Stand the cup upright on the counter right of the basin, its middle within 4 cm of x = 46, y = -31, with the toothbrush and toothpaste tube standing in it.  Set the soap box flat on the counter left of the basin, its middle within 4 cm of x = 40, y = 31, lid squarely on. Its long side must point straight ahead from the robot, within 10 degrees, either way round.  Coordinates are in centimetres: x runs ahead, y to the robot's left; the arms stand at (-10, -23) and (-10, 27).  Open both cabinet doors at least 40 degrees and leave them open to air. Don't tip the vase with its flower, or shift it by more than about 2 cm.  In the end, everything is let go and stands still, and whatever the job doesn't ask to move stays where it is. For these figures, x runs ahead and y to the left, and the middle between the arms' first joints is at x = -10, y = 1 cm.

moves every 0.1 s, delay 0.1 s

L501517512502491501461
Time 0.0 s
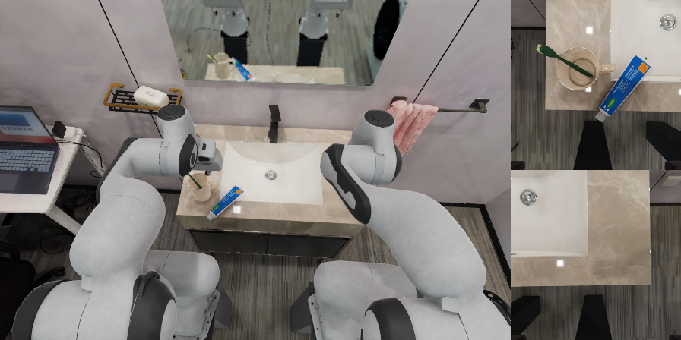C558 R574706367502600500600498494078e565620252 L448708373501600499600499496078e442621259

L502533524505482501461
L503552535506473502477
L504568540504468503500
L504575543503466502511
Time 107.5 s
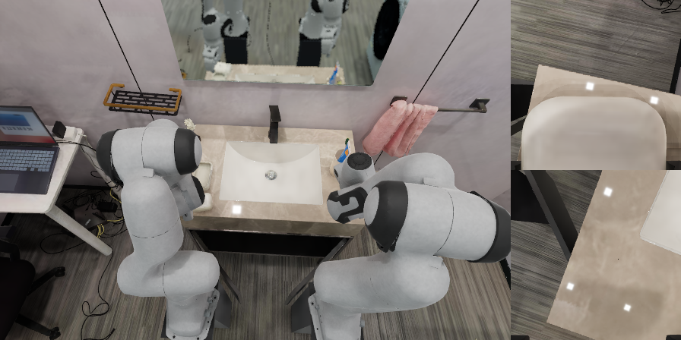C558 R587752370517598505468501595075e572615295 L429783381499600500485500599077e441632341

L501499495
L501500496
L501500497
L500500499499500500495
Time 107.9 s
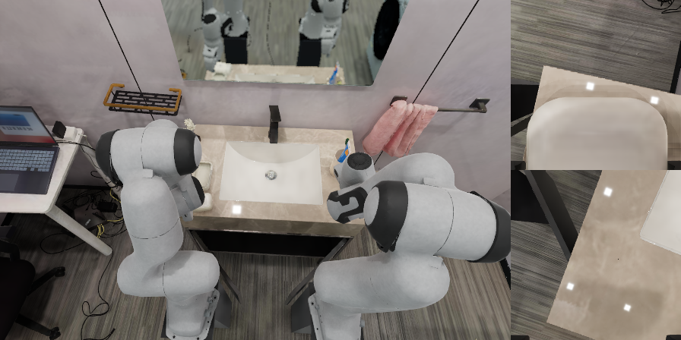C558 R587752370517598505468501595075e572615295 L429782380499600500485500599077e441631341

L500500500500500500495
L500500500500500500494
L500500501500500500495
L500500501500500500495
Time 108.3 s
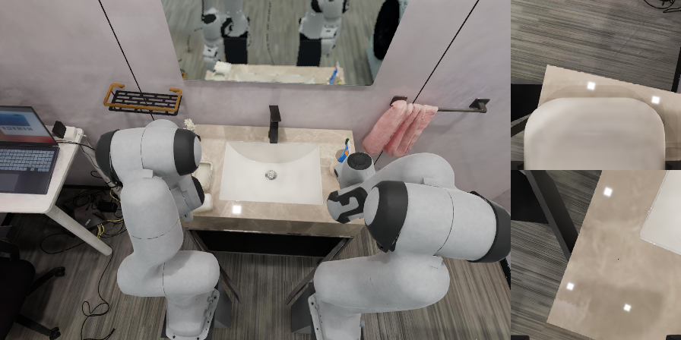C558 R587752370517598505468501595075e572615295 L429782379500600499485501599075e441631341

L500500501500500500507
hold
hold
hold
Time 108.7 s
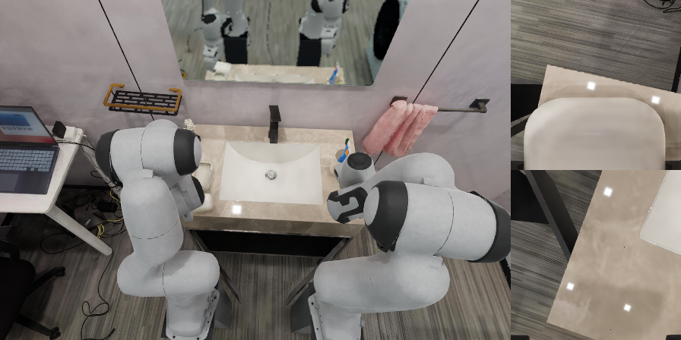C558 R587752370517598505468501595075e572615295 L429782379500600499485501599075e442631340

L500486501
L500472501
L501460502501502500500
L504453502501504500500
L508457506502517501500
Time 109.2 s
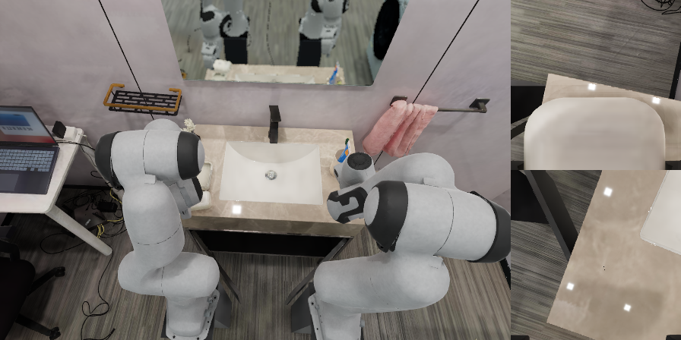C558 R587752370517598505468501595075e572615295 L428776381499600499486501599075e444627335

L510465510503529503500
L511477515504539504500
L510488519504545505500
L509495521504548505500
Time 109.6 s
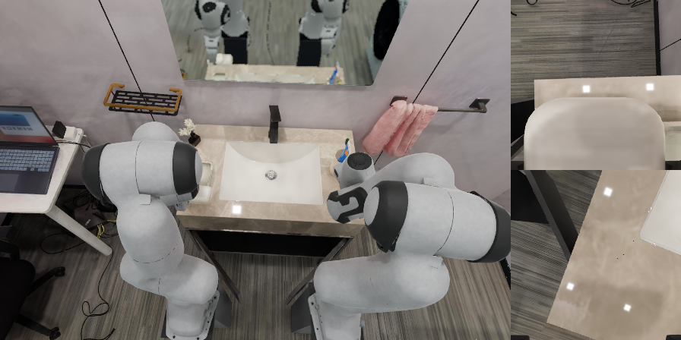C558 R587752370517598505468501595075e572615295 L431766385498600502515498599075e445621324

L507498524504549505500
L508498529505550505500
L508498532506550505500
L507499533506550506500
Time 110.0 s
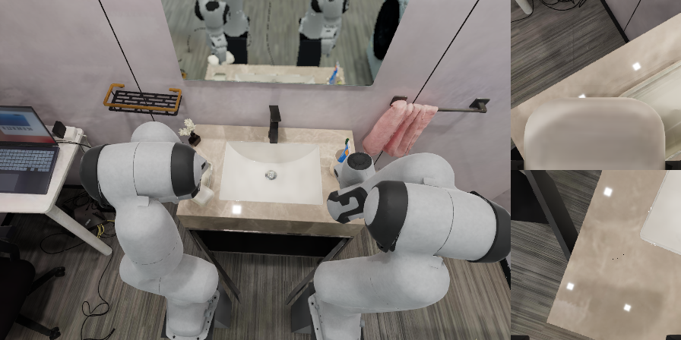C558 R587752370517598505468501595075e572615295 L434763390497600507561496579075e444621323

L507501533506551506500
L507503533505551506500
L508504534505551505500
L508510535504548505500
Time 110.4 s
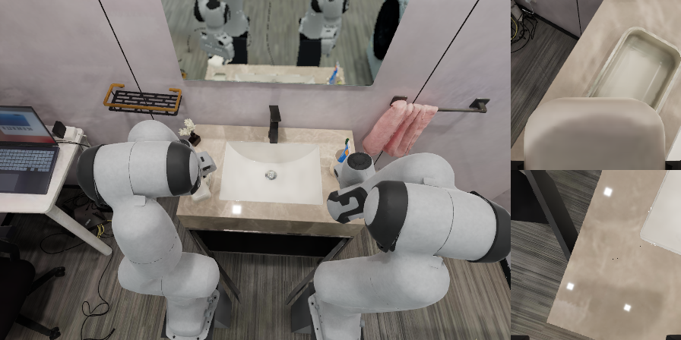C558 R587752370517598505468501595075e572615295 L436760397497599514592497538075e442621324

L509515536504545505500
L508527535503532503500
L507537534502520501500
L506538531501510500500
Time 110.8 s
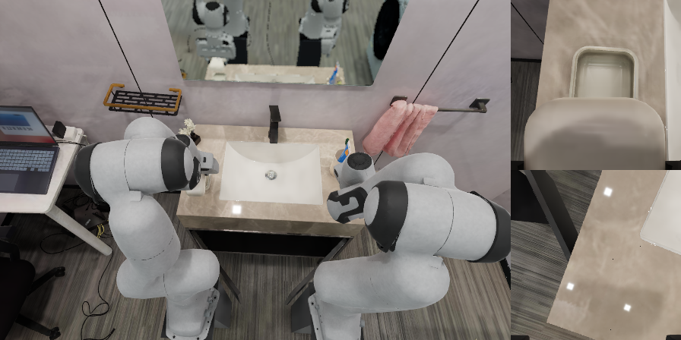C558 R587752370517598505468501595075e572615295 L437760404499598518600501498075e440623327

L506535529501505499500
L506528528501503499500
L505522527
L506517525
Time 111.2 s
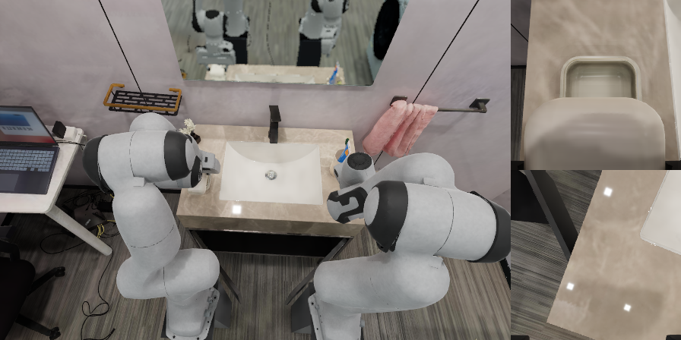C558 R587752370517598505468501595075e572615295 L438766409500598518600501493075e439627335

L506514523
L506513518
L506513514
L505514510
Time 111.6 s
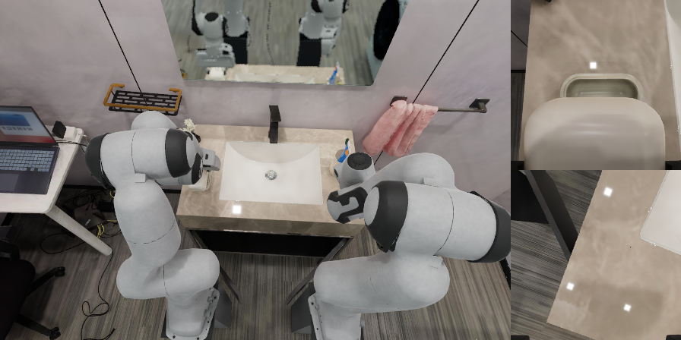C558 R587752370517598505468501595075e572615295 L438767413500598519600501493075e438629338

L505514509
L504513508
L503511506
L501506504
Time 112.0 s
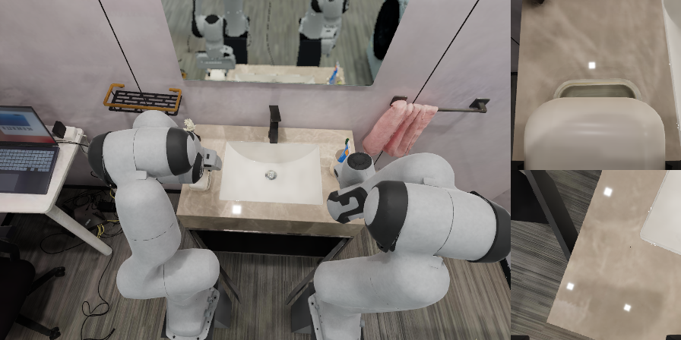C558 R587752370517598505468501595075e572615295 L439769415501598519600501490075e438631340

L500502501
L499498500
L499496498
L499496498
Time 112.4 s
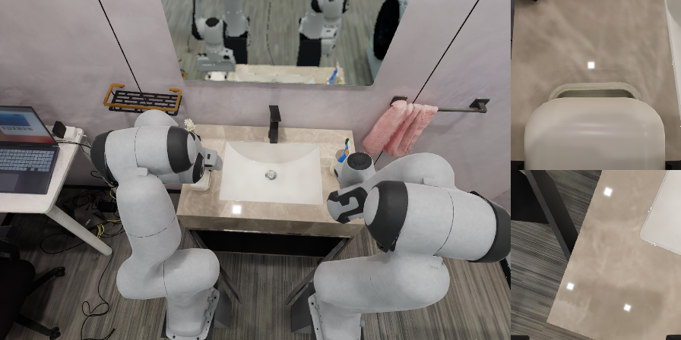C558 R587752370517598505468501595075e572615295 L439771416501598519600501491075e438632342

L500497497
L500497497
L500497497
L500497497
L500497497
L500497497
L500497497
L500497497
L500497497
L500497497
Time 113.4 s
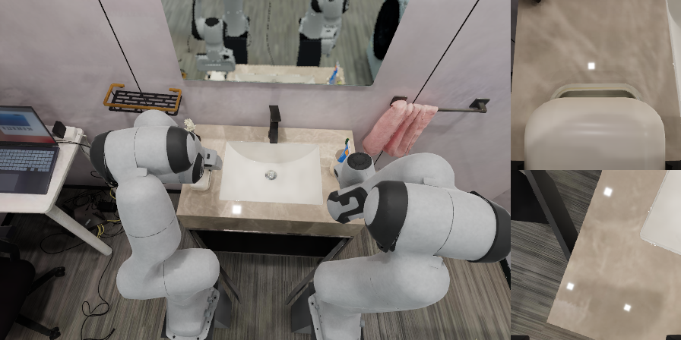C558 R587752370517598505468501595075e572615295 L439771416501598519600501491075e438632342

L500498498
hold
hold
hold
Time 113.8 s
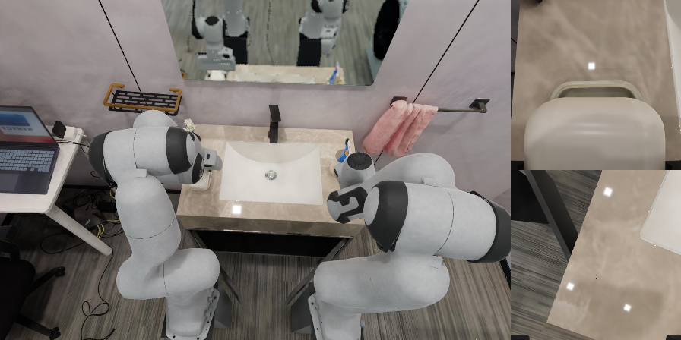C558 R587752370517598505468501595075e572615295 L439770415501598519600501491075e438631341

hold
L501502503
L502502506
L502503509500499500500
L502503511
L502505513
L502506516
L503508517
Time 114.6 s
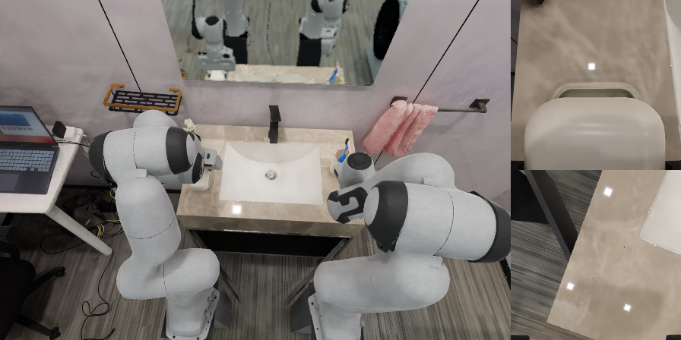C558 R587752370517598505468501595075e572615295 L439770416501598520600501492075e438631341

L503511518
L503515518
L503518518
L503519517
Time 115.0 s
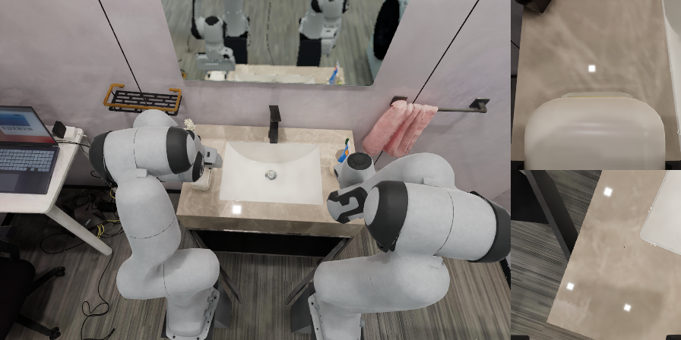C558 R587752370517598505468501595075e572615295 L439769418501598520600501492075e438632341

L502519516
L502518515
L501517514
L501517513
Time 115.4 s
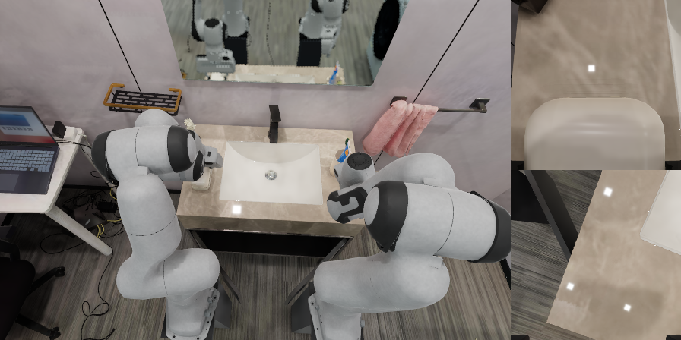C558 R587752370517598505468501595075e572615295 L439771419501598520600500492075e438633343

L501518513
L501518512
L501519512
L501518512
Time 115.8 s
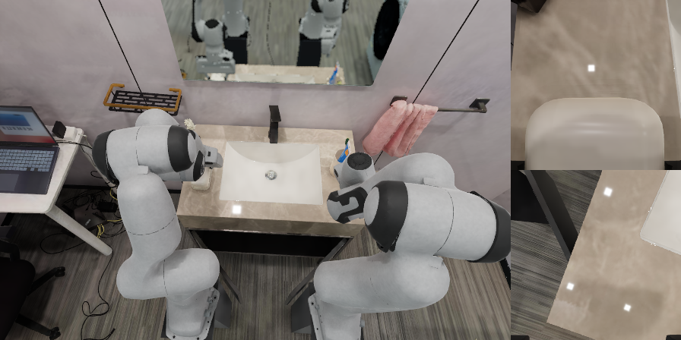C558 R587752370517598505468501595075e572615295 L439771420501598520600500492075e438634344

L501517512
L501516512
L501516511
L500515510
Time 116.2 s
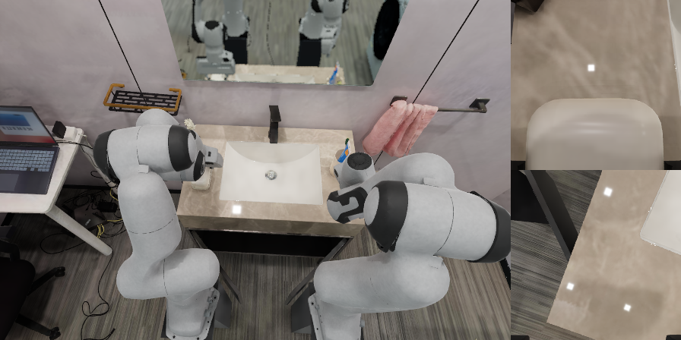C558 R587752370517598505468501595075e572615295 L440772420501598520600500492075e438635345

L500512507
L499508504
L499506500
L499506497
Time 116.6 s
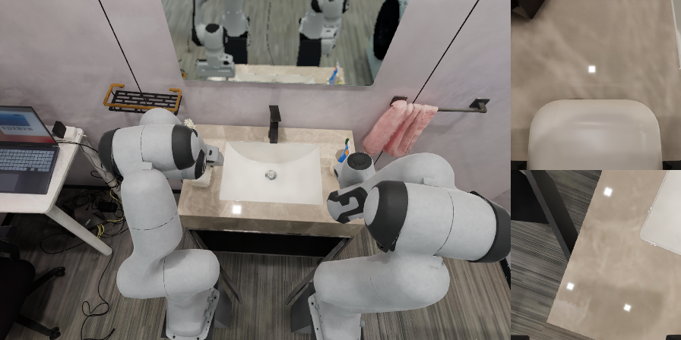C558 R587752370517598505468501595075e572615295 L440774423501598520600501492075e438637347

L499506496
L499506496
L499506496499500500514
L499506496
L499506496
L499505497
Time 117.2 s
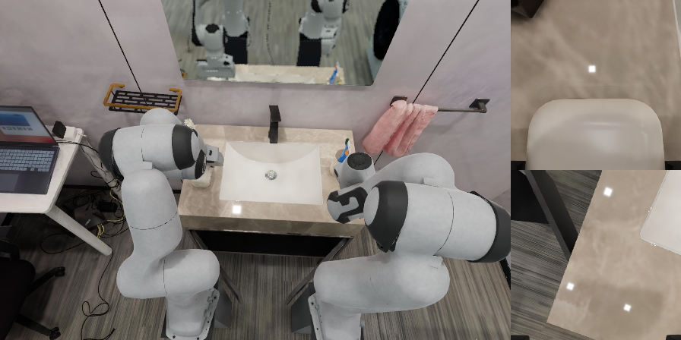C558 R587752370517598505468501595075e572615295 L440775424501598520600501492076e438637348

L501504496
L501503496
L500500497
L500496499
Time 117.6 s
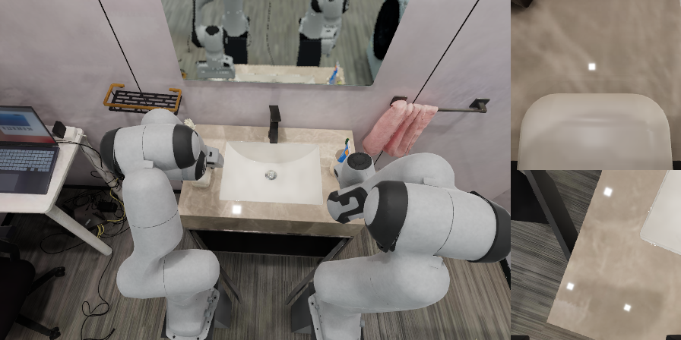C558 R587752370517598505468501595075e572615295 L440777423501598519600501492076e438638349

L499488500
L499482500
L499478499
L499473498
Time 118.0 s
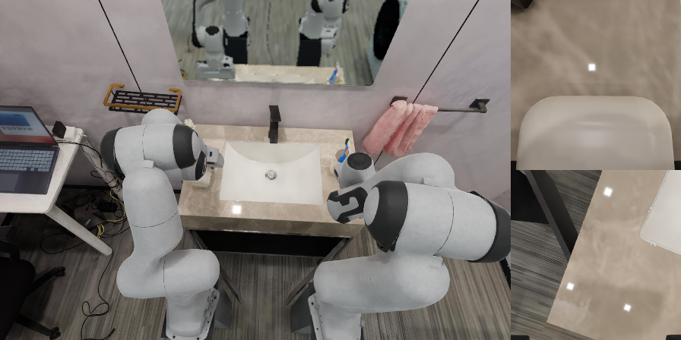C558 R587752370517598505468501595075e572615295 L440777423501598519600501492076e438638349

L499468496
L500464494
L500457492
L501452490
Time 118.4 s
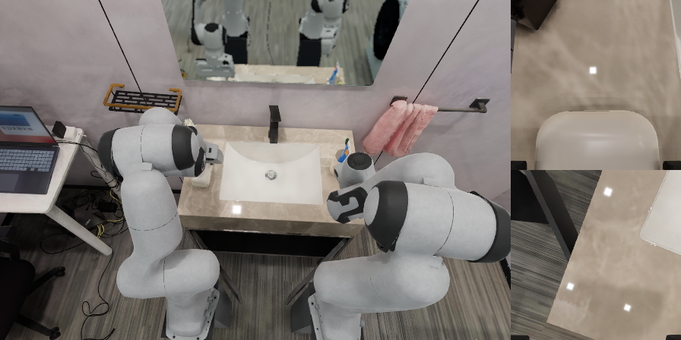C558 R587752370517598505468501595075e572615295 L439771426500598521600502492076e439636346

L500460487
L500471485
L496483479498499496500
L494491474499498493500
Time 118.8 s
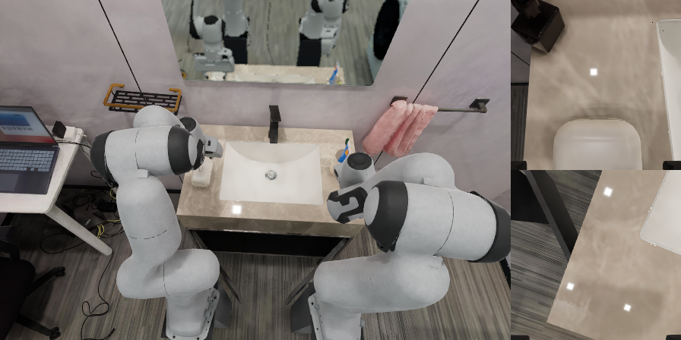C558 R587752370517598505468501595075e572615295 L440762427500598521600502492076e438631340

L491494472499499490500
L488492472501500490500
L487491473502501490500
L488490473502501491500
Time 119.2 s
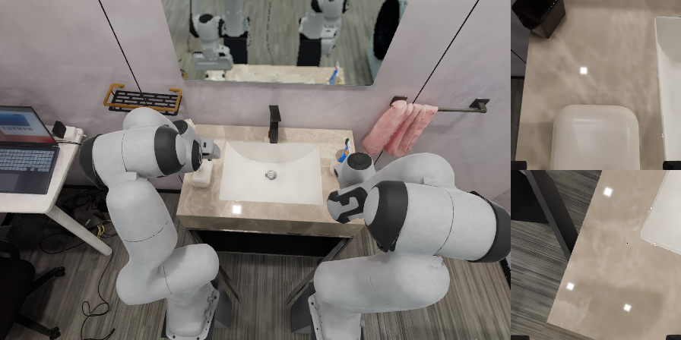C558 R587752370517598505468501595075e572615295 L438763423509597521600492495076e432630338

L489490474502501492500
L490491474502501492500
L490492474502501492500
L490494474502501492500
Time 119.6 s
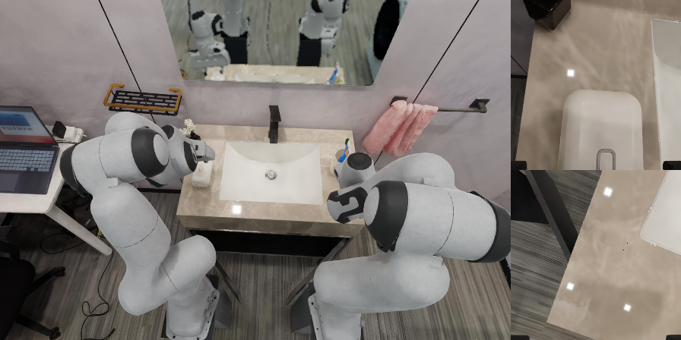C558 R587752370517598505468501595075e572615295 L435762419518596523598482497076e424629335

L490496474503501492500
L490498474503501491500
L490501474503501490500
L490503474503500488500
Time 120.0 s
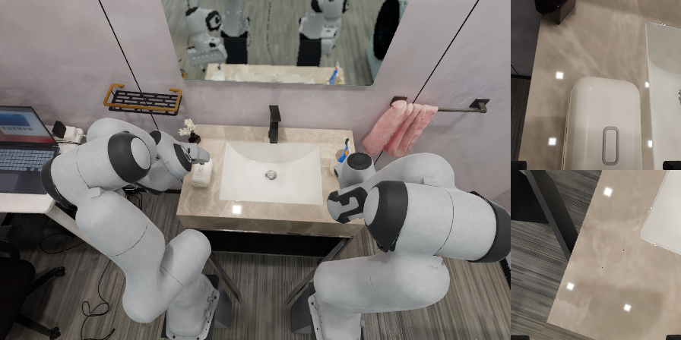C558 R587752370517598505468501595075e572615295 L432760415526593526596473498076e415629329

L490504474503500487500
L490504473503500485500
L490503470504500483500
L490503468504500481500
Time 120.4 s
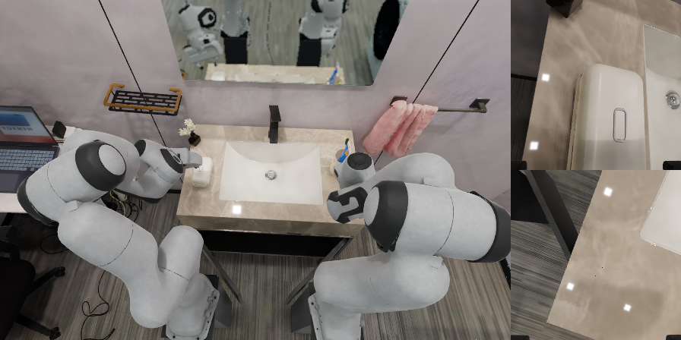C558 R587752370517598505468501595075e572615295 L428760409536588530593462500076e404631321

L488502465505500478500
L487501462506500475500
L485500459507499472500
L484498457509498469500
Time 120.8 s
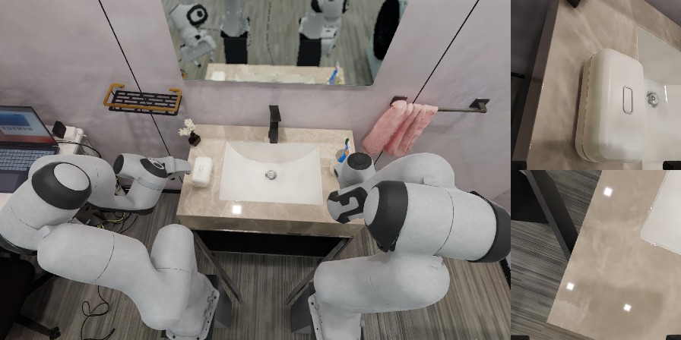C558 R587752370517598505468501595075e572615295 L421760401551579533584445501076e389637309

L493497468508499476500
L502496480507500485500
L511495490505502493500
L517496494503504497500
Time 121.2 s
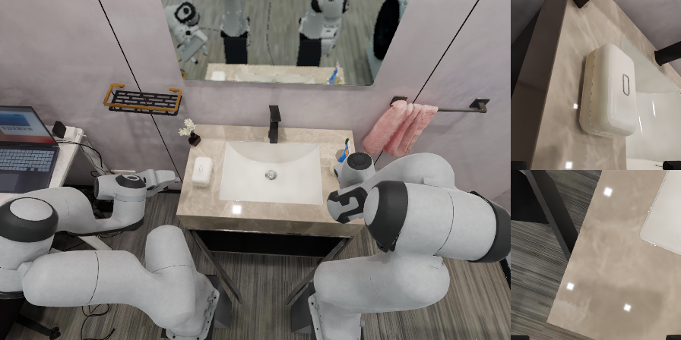C558 R587752370517598505468501595075e572615295 L415761393565564541570428501076e378646293

L516496494502504499500
L513497492501504500500
L509498492501503500500
L505499493
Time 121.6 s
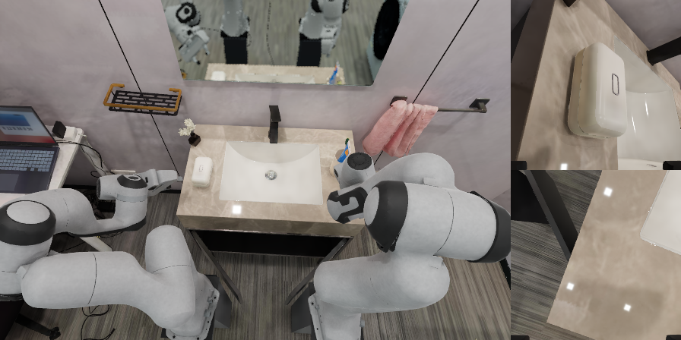C558 R587752370517598505468501595075e572615295 L418760393567562540568427498076e377647292

L500500494
L498499496
L497499497
L497499498
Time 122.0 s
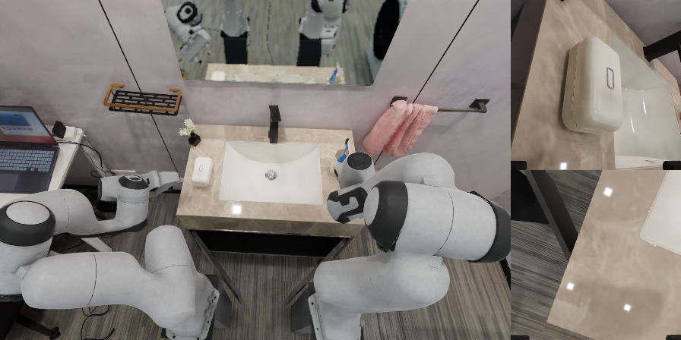C558 R587752370517598505468501595075e572615295 L419760392568561540568427497076e377647292

L498499498
L499500499
hold
hold
